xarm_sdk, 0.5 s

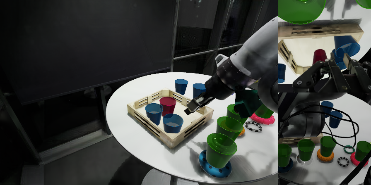R 554 198 132, 47 19 -86, -14 98 14, 27. Camera 286 563 448, 76 -42 -49, -51 -86 -4
arm.set_servo_cartesian([554.0, 198.1, 132.5, 171.1, 29.3, -176.1])
arm.set_gripper_position(263)

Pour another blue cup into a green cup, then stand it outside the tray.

arm.set_servo_cartesian([562.9, 203.0, 129.3, 170.0, 30.5, -177.9])
arm.set_gripper_position(264)
